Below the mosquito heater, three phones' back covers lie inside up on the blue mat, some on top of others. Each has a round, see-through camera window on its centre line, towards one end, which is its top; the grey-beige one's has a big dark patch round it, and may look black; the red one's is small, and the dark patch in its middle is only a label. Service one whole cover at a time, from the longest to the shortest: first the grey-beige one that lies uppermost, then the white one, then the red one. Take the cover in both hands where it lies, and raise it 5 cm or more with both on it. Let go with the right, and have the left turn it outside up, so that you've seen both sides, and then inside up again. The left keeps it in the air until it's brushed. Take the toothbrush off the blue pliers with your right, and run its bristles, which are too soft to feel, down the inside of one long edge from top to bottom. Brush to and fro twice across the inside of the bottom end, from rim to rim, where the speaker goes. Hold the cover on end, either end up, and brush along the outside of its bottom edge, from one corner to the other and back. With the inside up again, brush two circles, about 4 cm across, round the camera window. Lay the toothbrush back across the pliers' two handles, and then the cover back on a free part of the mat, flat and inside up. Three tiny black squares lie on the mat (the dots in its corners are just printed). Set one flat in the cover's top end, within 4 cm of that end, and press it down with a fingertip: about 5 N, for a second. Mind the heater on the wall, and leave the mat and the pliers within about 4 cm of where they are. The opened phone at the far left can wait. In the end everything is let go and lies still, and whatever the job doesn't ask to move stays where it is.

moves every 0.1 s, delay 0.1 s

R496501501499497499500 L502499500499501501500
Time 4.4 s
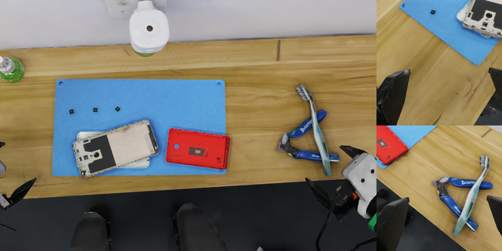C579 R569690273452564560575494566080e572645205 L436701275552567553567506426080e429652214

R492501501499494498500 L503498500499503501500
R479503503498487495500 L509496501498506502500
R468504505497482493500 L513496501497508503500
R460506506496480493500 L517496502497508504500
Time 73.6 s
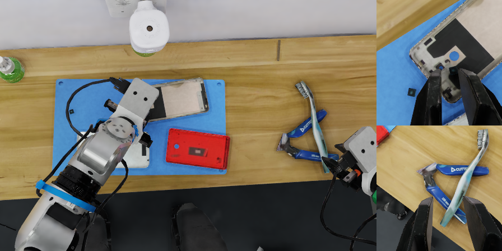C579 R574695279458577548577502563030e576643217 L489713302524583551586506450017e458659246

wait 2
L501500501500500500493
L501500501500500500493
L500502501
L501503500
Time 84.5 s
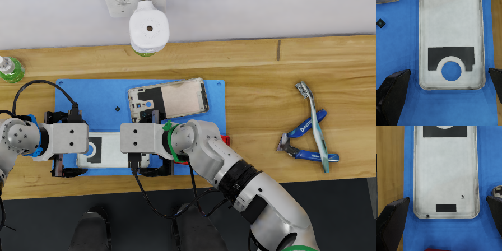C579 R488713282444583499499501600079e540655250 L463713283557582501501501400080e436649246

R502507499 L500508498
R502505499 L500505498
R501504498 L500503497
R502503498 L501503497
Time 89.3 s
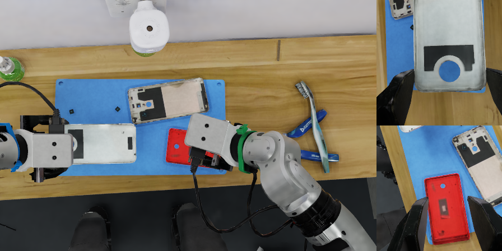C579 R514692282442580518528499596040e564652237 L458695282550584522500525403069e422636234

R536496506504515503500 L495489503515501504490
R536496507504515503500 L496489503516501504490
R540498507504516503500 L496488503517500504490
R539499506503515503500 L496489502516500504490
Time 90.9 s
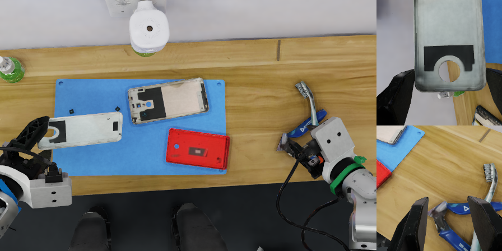C579 R562697288462566564585499552040e568653216 L454679284533554578487584447069e417627222

R527510500502514502500 L504489498515501504490
R526511500502515502500 L504488497518501505490
R525513499502515502500 L506486495521500507490
R521510498501513501500 L506485495523500507490
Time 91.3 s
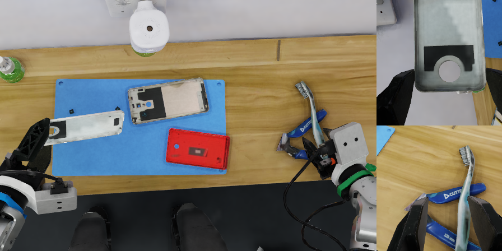C579 R570702288471564572593501536040e566655216 L455675284531539587482592466069e418630219

R514507498501509501500 L508484495523501507490
R510504498500506500500 L508485494523501508490
R507502498500503500500 L507486493522501509490
R506501498 L508486492522501508490
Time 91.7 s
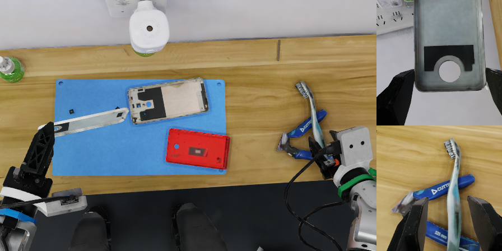C579 R573704288477562575596502528040e564656216 L457669284528515595475596492069e420637216

R505501498 L509487492522501508490
R504500498 L510488492522501508490
R504500498 L511488491523501508490
R504500498 L511488491523501508490
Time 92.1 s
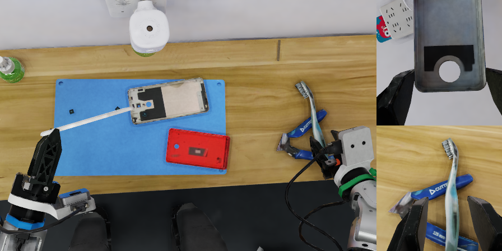C579 R574704289477562575596503527040e564656216 L460664283528491596467592519069e424644214

R503501498 L512488490522501508490
R502501498 L512489490522501508490
R502501498 L512489490522501508490
L512491490522501508490
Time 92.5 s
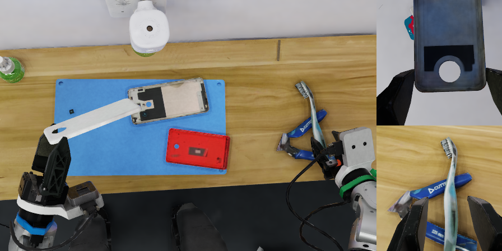C579 R574704288478562575596503527040e564656216 L463659282529466590459580543069e429651214

L512491490522501508490
L511491490522500508490
L511492489522500508490
L510493490520500508490
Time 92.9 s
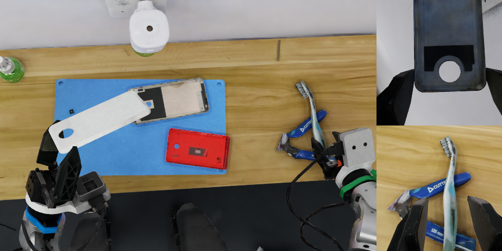C579 R574704288478563575596502527040e564656216 L466654280532445577453562563069e434656216

L508497492514501506490
L507498492512501505490
L507498492513501505490
L506498493513500504490
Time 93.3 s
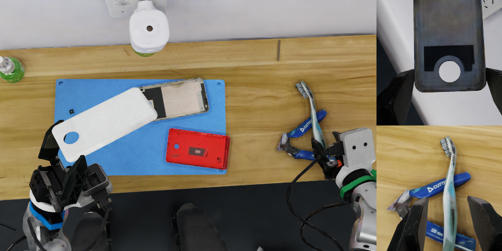C579 R574704288478563575596502526040e565656216 L469651278537433564450544575069e438659219

L505499493513500504490
L505499493514500504490
L504500494509500503490
L502502496504500502490
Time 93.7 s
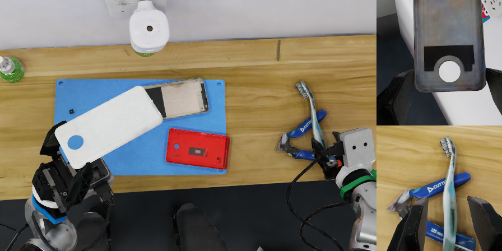C579 R574704288478563575596502526040e565656216 L470649277541425551448527581069e442661221

L502503497
L502503498
L502503498
L502503498
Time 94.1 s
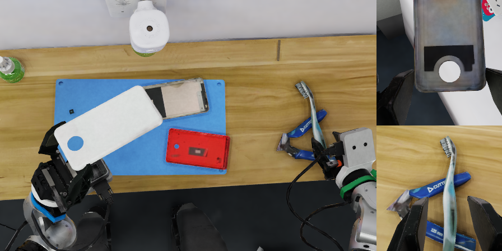C579 R574704288478563575596502526040e565656216 L470649276542424549447523582069e442662222

L502502498
L502502498
L502501499
L501500499
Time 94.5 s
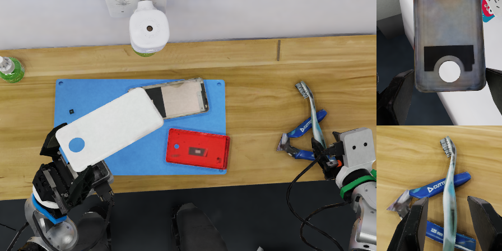C579 R574704288478563575596502526040e565656216 L470650276542424550448524582069e443662222

hold
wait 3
L499501501497500498490
L499501502494500497490
L499502503487500495490
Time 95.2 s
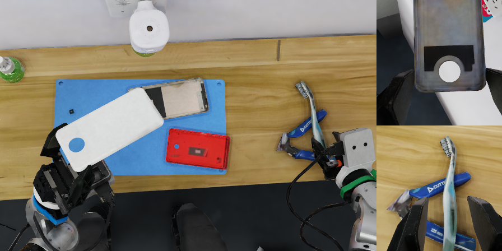C579 R574704288478563575596502526040e565656216 L470650276540425552448527581069e442662221

L499503503482501494490
L500503502480501493490
L501502503480501492490
L501502503480501491490
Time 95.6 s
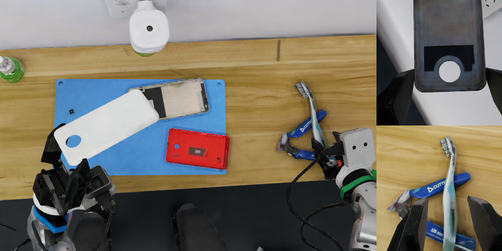C579 R574704288478563575596502526040e565656216 L469652278534435568450549571069e439659217

L501503503480502491490
R501501504500501499500 L501504503479502491490
R502502507 L501504503479502492490
R501505508 L502504503479501492490
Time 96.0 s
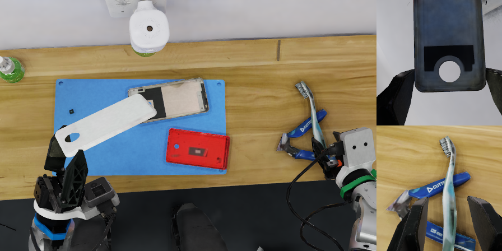C579 R575704289478562575597502526040e564656217 L468654279528452583456571555069e434656214

R498509507 L502504503479501491490
R498510507 L502504502479501491490
R496512506 L501505502479502491490
R496511505 L502505502480502491490
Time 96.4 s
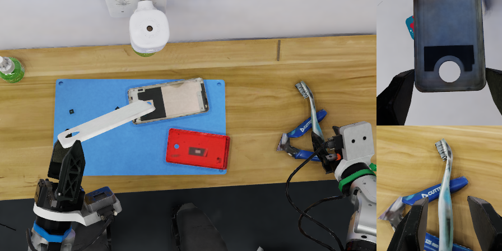C579 R575706291479562576597502525040e564657220 L468656280523474594465588533069e431652212

R496510504 L501506502479501491490
R496509504 L501507502478500491490
R496509504 L500507502478500491490
R496508504 L500506503478501491490
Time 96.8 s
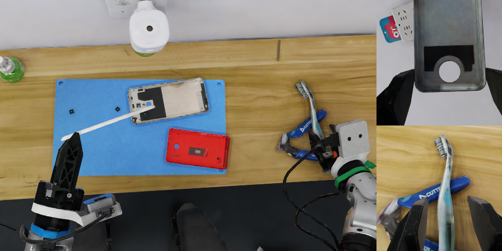C579 R575709293480562576597502525040e563657223 L468659281522497598475596509069e427649212

R495507504 L500506503479501491490
R495506503 L500505503479500491490
R495505503 L500505503479500491490
R495504503 L500505503479500491490
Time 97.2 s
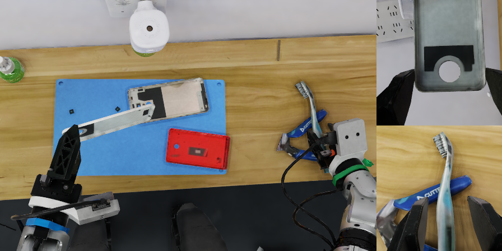C579 R575711293480562575597502524040e563657225 L468662282523521595485597482069e425646214

R495503503 L500506502479500491490
R495502502 L501506502479500491490
R495501502 L500505502479500491490
R495501502500499500461 L501503503479500491490
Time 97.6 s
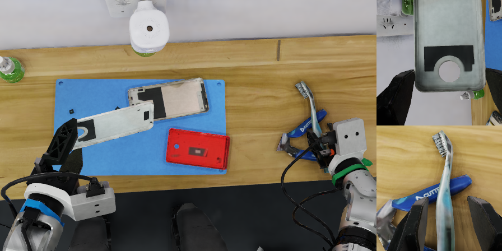C579 R575711294480563575597502524040e562657226 L468666282526544586496589455069e424644218

R495501502500499500461 L500501504480501492490
R496501502500499500476 L500501504481501492490
R497500501500499500486 L500504502480500491490
R498500500500500500486 L499506502479499491490
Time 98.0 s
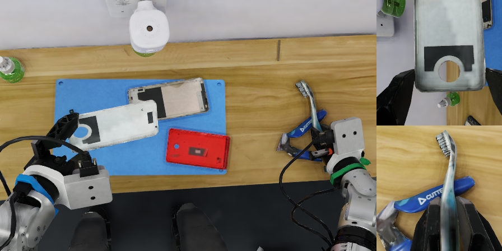C579 R574712294479562575597502525015e562657226 L469667282533561572505575434069e425647220

R499500500500500500486 L497507502478498492490
R501499499 L497507502478498492490
R501499498 L497507502477498492490
R500487498501499499490 L498506503477498491490
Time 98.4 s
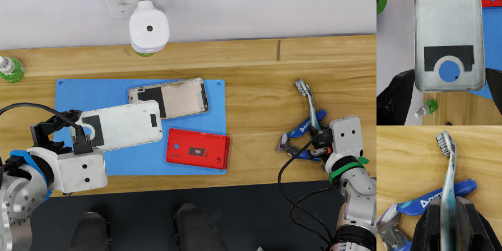C579 R573711294479562575597502525015e562658226 L470669283539575554511554417069e426647227

R498476499502498499490 L498506503478498491490e505501519
R492465500505494496490 L498505502481498492490
R486458501508492495490 L497503503484498494490
R482456500510490494490 L498502503486499494490
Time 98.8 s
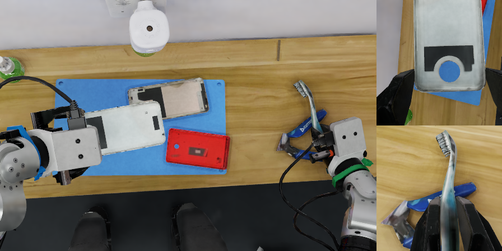C579 R572705293477562575595498530015e564657220 L470672282547582533516529406069e428648233

R488468502508493496490 L498500504491498496490
R486470501508493496490 L498500503491498496490e496489510
R482469498508492495490 L499499504489499496490e496487512
R477465496509490494490 L499501503486499494490
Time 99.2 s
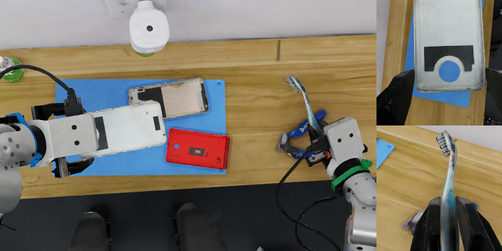C579 R566694292473557578591489540015e565655214 L470672283551583522517515403069e428646236

R474465496510489493490 L500501503489498494490
R472467495510489493490 L499500502492498496490
R471470494509489492490 L499498504495499497490e497490507
R468473493509489492490 L499497505497499498490e495488505
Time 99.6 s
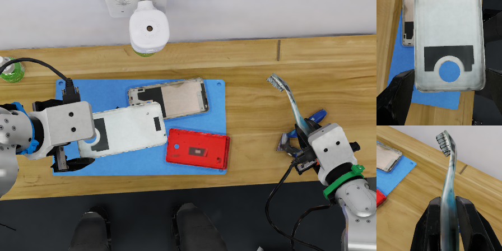C579 R556683290466551579584478550015e566654208 L471674282555583511518501402069e428644240

R467475492509489492490 L499497504
R466477492509489492490 L500497504
R465479492509489492490 L498496506
R464481491509489492490 L497495506503498500490
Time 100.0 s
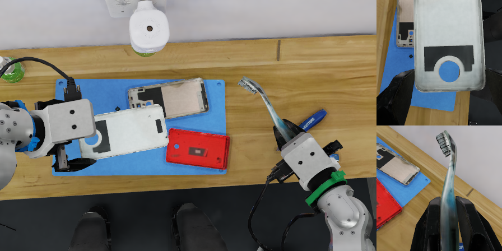C579 R544675288459545579574466558015e566652205 L471674282556582507517497402069e427642241

R465483491509489492490 L497495505
R464485490509489492490 L498496504e496492501
R463487490509489491490 L500498501e496492501
R464488490509489492490
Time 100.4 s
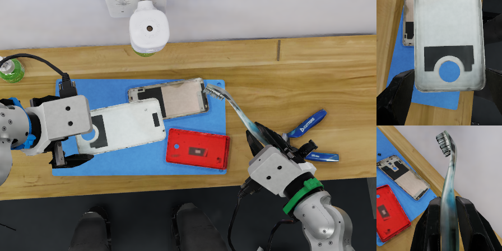C579 R532670285452541578562453563015e566652205 L470673284556582511520499402069e427641241

R463489491509489492490 L502501499
R461490490509488492490
R465492491508489492490
R465493489509489492490
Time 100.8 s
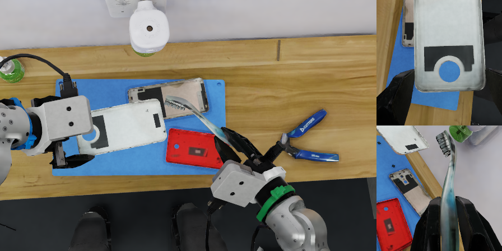C579 R519666282445538574547441565015e566653209 L471673283556582510519499402069e426640241

R464494489510488492490
R470495490508490493490
R473496491508490493490
R475497492507490493490e491508509
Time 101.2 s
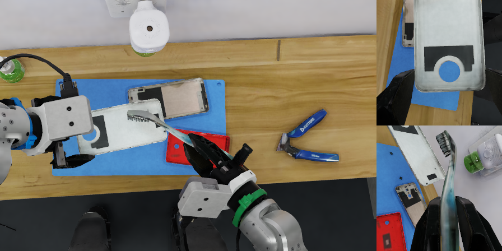C579 R507664280438536570532430564015e566655214 L471673283556582510519499402069e426640241

R476497492507490494490e490509507
R484499495505493495490
R487500495505493495490
R487499496505494496490 Le498495500
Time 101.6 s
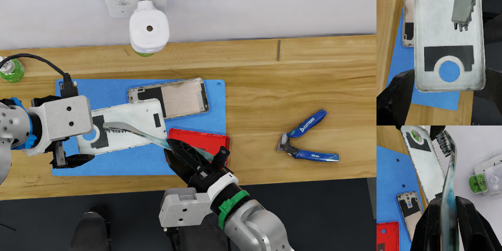C579 R500663278434535566520423561015e563657218 L471673283556582510519499402069e426640241

R488499496505494496490 Le498495500
R489499496504494497490
R490499496504495497490
R492499497503495497490e494504499
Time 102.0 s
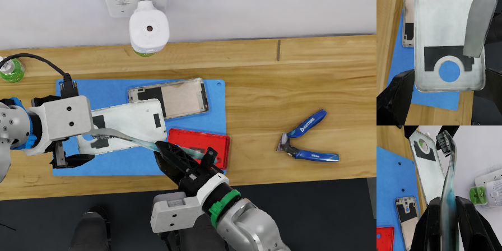C579 R496663277431535563512419558015e563657220 L471673283556582510519499402069e426639241

R492499497503495497490e494504499
R493498498504495497490
R496499499503497498490
R497499499
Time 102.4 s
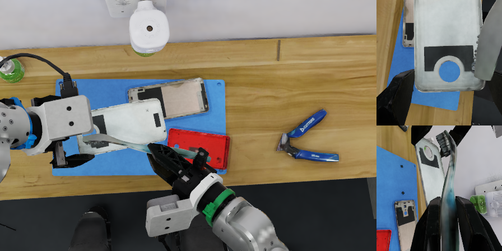C579 R494663276428535560506417555015e562658220 L471673283556582510519499402069e426639241

hold
hold
hold
hold
hold
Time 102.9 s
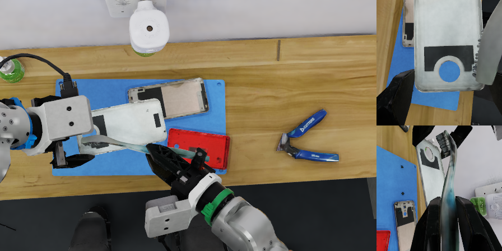C579 R494663276428535560505417555015e561658221 L471673283556582510519499402069e426639241

R496506498500502500490
R492513496499503499490
R494519496499503499490
R497519497
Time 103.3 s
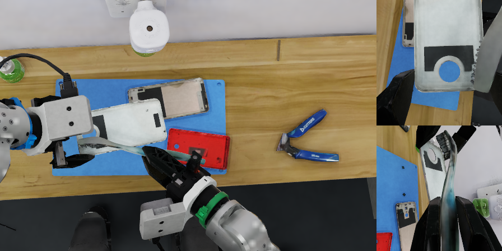C579 R492665275429535561506417555015e560659220 L471673283556582510519499402069e425639241

R498516497
R498514498
R499510498
R499507498
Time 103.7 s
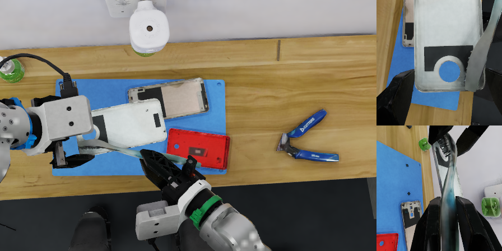C579 R491670275430535562506416554015e559660218 L471673283556582510519499402069e425639241

R501505498
R504504499
R510503498
R515502499e510493490
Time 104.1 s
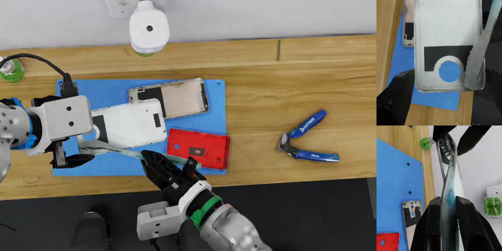C579 R492672275430535562505416554015e560659217 L471673283556582510519499402069e425639241

R520500500e514490490
R522497503
R523497505500498502490
R523497506499496503490
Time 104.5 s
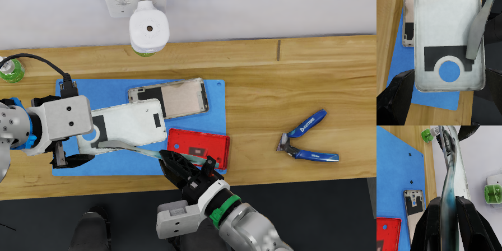C579 R499672275430536562505416554015e565655215 L471673283556582510519499402069e425639241

R524501508499495506490
R526503510499494509490
R524504510499494511490
R522503510499495511490
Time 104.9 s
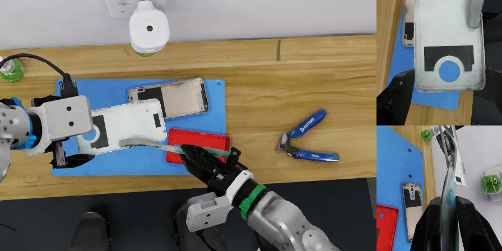C579 R508674277424532557505416554015e572649217 L471673283556582510519499402069e425639241

R518502509499497510490
R513500506499499507490
R512500506500499506490
R511500507500499506490
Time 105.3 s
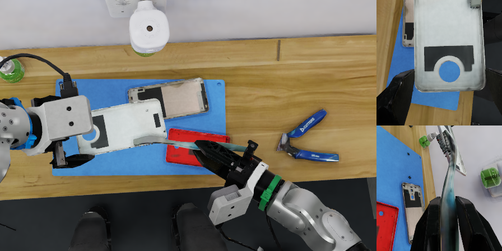C579 R512675279418525552510417555015e573647219 L471673283556582510519499402069e425639241

R512501508500499506490
R511501506499499506490
R510500505499500505490
R510500506499500506490
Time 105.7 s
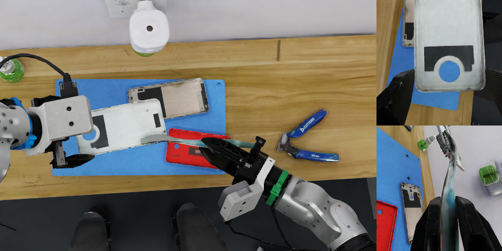C579 R515676280416520550513418555015e573647222 L471673283556582510519499402069e425639241

R509499507500500506490
R508499507500500505490
R506498505500501503490
R504497504
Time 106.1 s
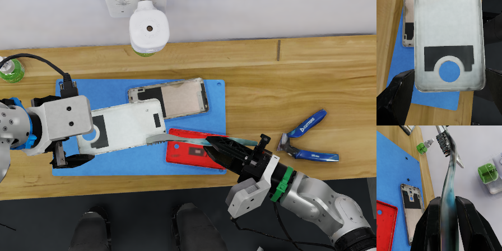C579 R516677281414517547515419556015e572648224 L471673283556582510519499402069e425639241

R504496505
R504496505
R504496505
R503497505
R503498503
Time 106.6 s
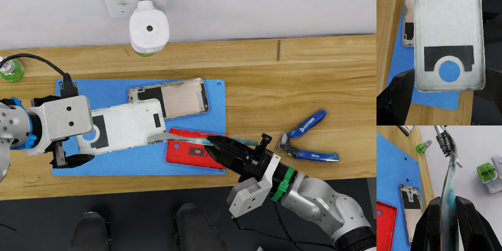C579 R517677281414516548517419556015e572648224 L471673283556582510519499402069e425639241

R502499502
hold
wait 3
R500500503501502499490
R499500506502503499490
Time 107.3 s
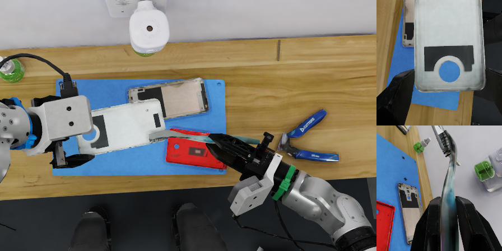C579 R517676282414515549518419556015e572648224 L471673283556582510519499402069e425639241

R498501514504504498490
R495502519504503498490
R495503525503502498490
R495505526
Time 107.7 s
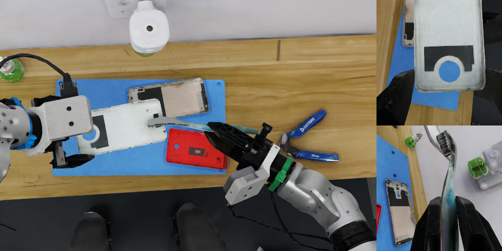C579 R517675288417513554520416551015e570650227 L471673283556582510519499402069e425639241

R495507520
R496506513
R499504501
R500502493
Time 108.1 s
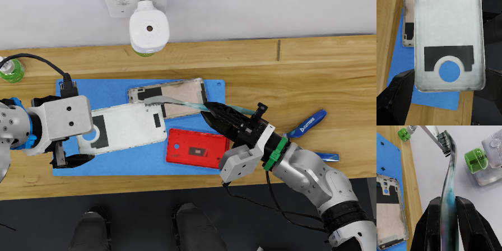C579 R515676295417514554519415550015e568651232 L471673283556582510519499402069e425639241

R501501482
R503500476
R504498473
R503498472
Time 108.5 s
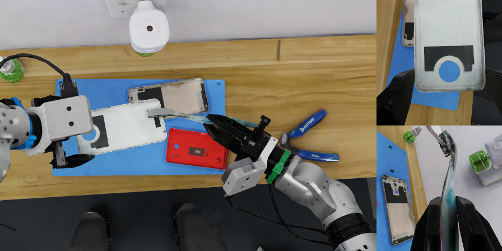C579 R517677288417514554519417552015e570650228 L471673283556582510519499402069e425639241

R501498478
R500498483
R498499495
R497500503
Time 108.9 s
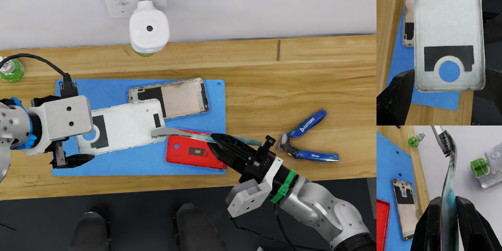C579 R518676282417514554520416551015e572649222 L471673283556582510519499402069e425639241

R495502515
R494504522
R494504525
R494505525
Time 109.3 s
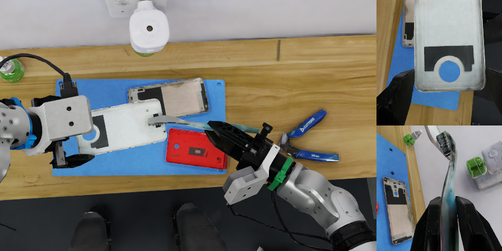C579 R517675288417513554519415549015e570650227 L471673283556582510519499402069e425639241

R495505519
R496505514
R499504501
R500503493
